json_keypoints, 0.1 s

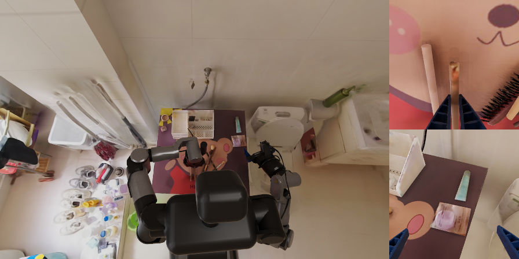R 343 -301 166, 78 25 -57, 29 -96 -2, 101. L 278 40 31, -10 0 -100, -3 -100 0, 8. Camera 36 49 1273, 37 -2 -93, -7 -100 -1
{"right": {"points": [249.9, -331.1, 235.2, 325.6, -243.2, 167.4, 361.3, -358.8, 165.3]}, "left": {"points": [290.1, 39.6, 150.3, 277.7, 25.8, 30.9, 278.5, 54.0, 30.9]}}

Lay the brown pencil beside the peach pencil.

{"left": {"points": [291.0, 40.0, 139.3, 278.4, 30.5, 19.9, 279.0, 50.5, 19.9]}}
